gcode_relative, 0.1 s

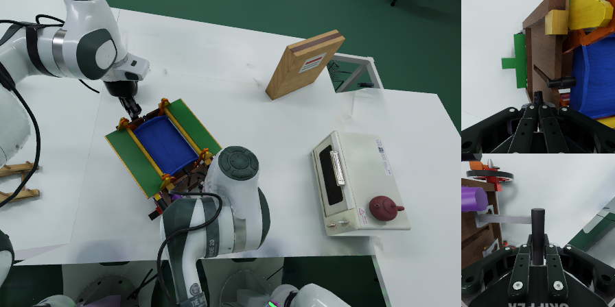R 304 -68 180, 0 1 -100, -78 -62 -1, 19. L 578 183 200, -19 -15 -97, -77 -59 24, 1. Camera 150 11 868, 43 -18 -89, -2 -98 19

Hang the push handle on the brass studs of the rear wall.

T1 G91 G1 X0.0 Y0.0 Z0.0 A0.0 B0.0 C0.0 S0.0
